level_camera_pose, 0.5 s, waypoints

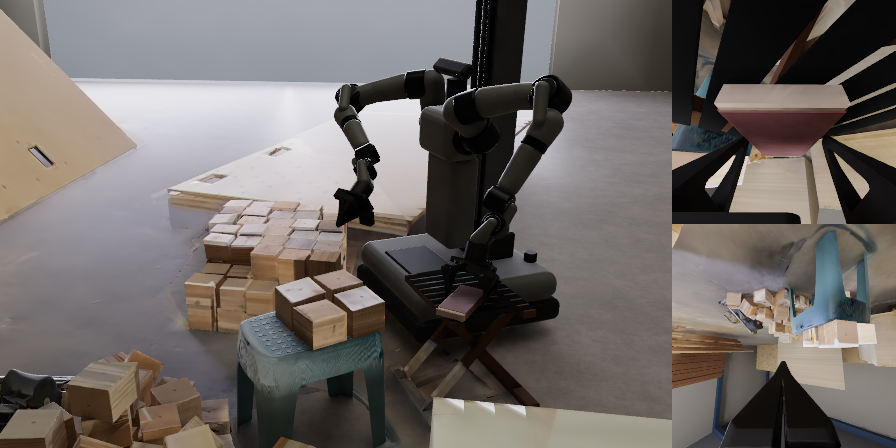R 9 638 1753, -52 58 -62, 77 0 -64, 0. L 313 735 1492, -26 87 -42, 85 0 -53, 89. Camera 1050, 0 34 94, 100 0 0
R502659688448558438577500436000 L578684623474587458585500447089

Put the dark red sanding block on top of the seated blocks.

L578684623474587458585500447030
